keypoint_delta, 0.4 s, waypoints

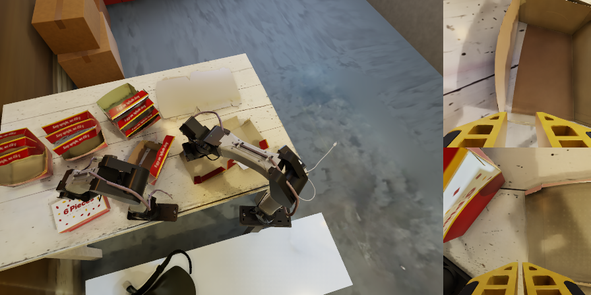R -109 828 401, -42 88 23, 85 29 44, 2. L -386 897 338, 30 70 65, 95 -27 -16, 20. Camera 989, 1 89 46, 100 -2 0

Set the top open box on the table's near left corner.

R477499503502499508494497504 L492496503508494501500490511
